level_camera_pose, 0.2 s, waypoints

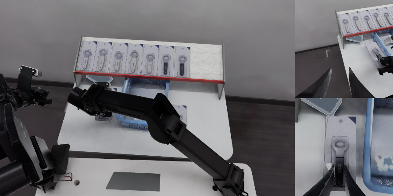R -171 871 524, 4 87 49, 100 -1 -6, 19. L -376 740 525, 27 62 74, 94 0 -34, 35. Camera 943, 1 83 55, 100 -1 0
R457718381504587549600499494019 L406685381527562574594500466035

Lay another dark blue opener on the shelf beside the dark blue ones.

R466709386505583555600499491000 L406685381527562574594500466036
